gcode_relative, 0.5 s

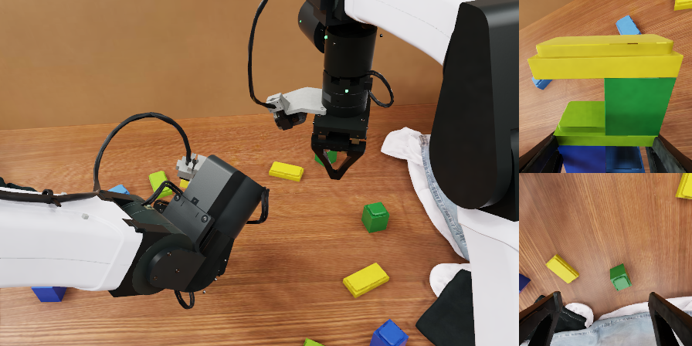R 394 -165 163, 1 -2 -100, 95 -30 1, 60. L 331 51 105, 78 14 -62, -12 -93 -36, 61. Camera -56 -36 543, 75 -3 -66, -6 -100 -3

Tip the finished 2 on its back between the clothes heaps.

T1 G91 G1 X0.0 Y0.0 Z0.0 A0.0 B0.0 C0.0 S61.2
T2 G91 G1 X5.5 Y46.2 Z-14.8 A1.4 B25.3 C4.4 S50.1
